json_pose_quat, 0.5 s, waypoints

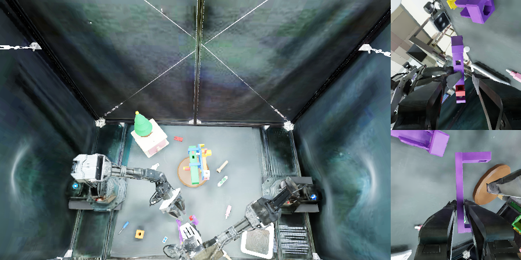R -165 14 128, 54 10 -84, 71 48 52, 8. L -126 55 138, -71 -48 -51, 69 -35 -63, 32. Camera -217 19 1256, 44 -1 -90, 1 -100 2
{"right": {"position": [-0.165, 0.014, 0.128], "rotation": [0.220, 0.475, 0.832, 0.185], "gripper": 0.008}, "left": {"position": [-0.126, 0.055, 0.138], "rotation": [0.057, -0.659, -0.567, 0.491], "gripper": 0.032}}

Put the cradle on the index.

{"right": {"position": [-0.166, 0.014, 0.128], "gripper": 0.000}, "left": {"position": [-0.156, 0.035, 0.116], "rotation": [0.053, -0.650, -0.584, 0.483]}}
